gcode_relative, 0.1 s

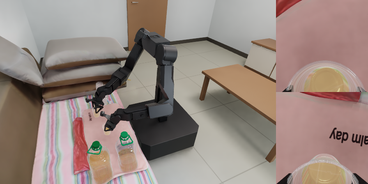R 628 45 109, 40 7 -91, 17 -99 0, 58. L 578 256 102, 51 -29 -81, -50 -87 -1, 59. Base. Camera 673 1168 1018, -28 -77 -56, -94 34 0

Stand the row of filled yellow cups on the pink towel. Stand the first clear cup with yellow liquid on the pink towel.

T1 G91 G1 X-14.4 Y3.3 Z-6.7 A0.0 B0.4 C1.7 S56.6
T2 G91 G1 X2.8 Y5.3 Z-6.8 A-0.3 B0.3 C0.6 S56.8
